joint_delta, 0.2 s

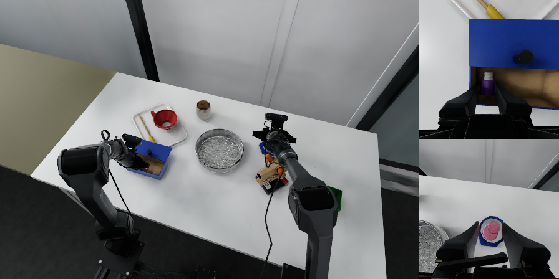R joints 26 126 -95 -36 24 48, 548 -95 109, 72 4 -70, 9 -100 3, 44. L joints 28 98 -38 -15 19 40, 273 419 24, 26 8 -96, 4 -100 -7, 33. Camera -109 -50 928, 55 19 -82, 33 -95 -1

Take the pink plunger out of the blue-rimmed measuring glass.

R494503498506493498501 L500500500499500501501
